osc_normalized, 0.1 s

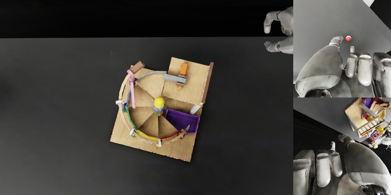R 583 -268 250, 2 26 -97, -100 6 0, 24, tips -48 -78 195, -44 -109 195, -26 -77 96, -8 -80 90, 10 -86 79. L 410 535 39, 6 25 -97, 97 -24 0, 43, tips -51 70 196, -49 122 196, -25 79 99, -6 81 93, 14 87 84. Camera 260 33 1030, 20 0 -98, 2 -100 0

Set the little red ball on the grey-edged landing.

[0.000, 0.000, 0.000, 0.000, 0.000, 0.000, 0.47, 0.000, 0.000, 0.000, 0.000, 0.000, 0.000, 0.000, 0.000, 0.000, 0.000, 0.000, 0.000, 0.000, 0.000, 0.000, -0.002, -0.001, -0.011, 0.003, 0.000, -0.009, 0.25, 0.007, 0.015, -0.004, 0.004, -0.010, -0.002, 0.000, 0.000, 0.000, 0.000, 0.000, 0.000, 0.000, 0.000, 0.000]
